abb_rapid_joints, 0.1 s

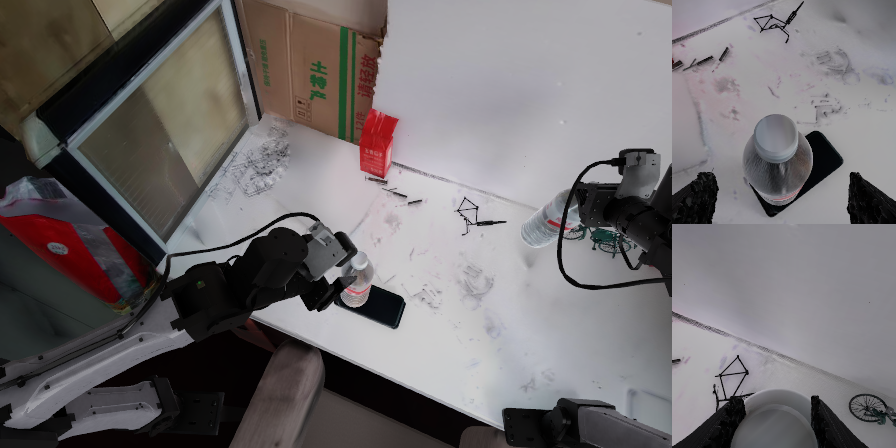R joints -1 74 76 -35 -2 -3, 393 -401 323, 84 2 -55, 3 -100 1, 34. L joints -56 79 73 -29 0 0, 237 54 283, 46 -67 -58, -83 -56 0, 65. Camera -1 56 871, 48 1 -88, 4 -100 1
T_ROB_R: MoveAbsJ [-0.9,73.8,76.0,-35.1,-2.1,-2.7], vmax, fine, tool0;
T_ROB_R: g_MoveTo 34.3;
T_ROB_L: MoveAbsJ [-55.5,79.1,73.0,-29.3,-0.3,-0.2], vmax, fine, tool0;
T_ROB_L: g_MoveTo 65.3;

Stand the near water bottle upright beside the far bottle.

T_ROB_R: MoveAbsJ [1.5,68.3,73.3,-42.2,-5.7,-4.4], vmax, fine, tool0;
T_ROB_R: g_MoveTo 0.0;
T_ROB_L: MoveAbsJ [-55.5,72.6,71.9,-38.1,-0.3,-0.1], vmax, fine, tool0;
T_ROB_L: g_MoveTo 66.0;
